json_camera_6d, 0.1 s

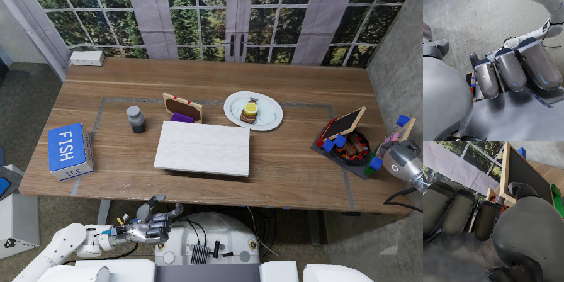R 593 13 858, 54 -60 59, 81 55 -19, 8, tips -49 -151 232, -50 -168 231, -25 -143 134, -4 -144 128, 9 -151 122. L -121 179 793, 45 -62 -65, 85 51 11, 35, tips -84 136 223, -82 179 223, -40 140 131, -21 144 128, -4 149 121. Camera 986, 1 -50 -86
{"right": {"position": [0.593, 0.013, 0.858], "rotation": [0.211, -0.585, -0.783, 0.815, 0.547, -0.190], "gripper": 0.008, "thumb": [-0.049, -0.151, 0.232], "index": [-0.050, -0.168, 0.231], "middle": [-0.025, -0.143, 0.134], "ring": [-0.004, -0.144, 0.128], "little": [0.009, -0.151, 0.122]}, "left": {"position": [-0.121, 0.179, 0.793], "rotation": [-0.263, 0.599, -0.756, 0.853, 0.511, 0.108], "gripper": 0.035, "thumb": [-0.084, 0.136, 0.223], "index": [-0.082, 0.179, 0.223], "middle": [-0.040, 0.140, 0.131], "ring": [-0.021, 0.144, 0.128], "little": [-0.004, 0.149, 0.121]}}

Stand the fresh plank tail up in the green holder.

{"right": {"position": [0.593, 0.018, 0.863], "rotation": [0.220, -0.584, -0.781, 0.817, 0.548, -0.179], "gripper": 0.000, "thumb": [-0.049, -0.151, 0.232], "index": [-0.050, -0.167, 0.231], "middle": [-0.025, -0.143, 0.134], "ring": [-0.004, -0.144, 0.128], "little": [0.009, -0.151, 0.122]}, "left": {"position": [-0.121, 0.179, 0.793], "rotation": [-0.263, 0.599, -0.756, 0.853, 0.511, 0.109], "gripper": 0.038, "thumb": [-0.084, 0.136, 0.223], "index": [-0.082, 0.179, 0.223], "middle": [-0.040, 0.140, 0.131], "ring": [-0.021, 0.144, 0.128], "little": [-0.004, 0.149, 0.121]}}
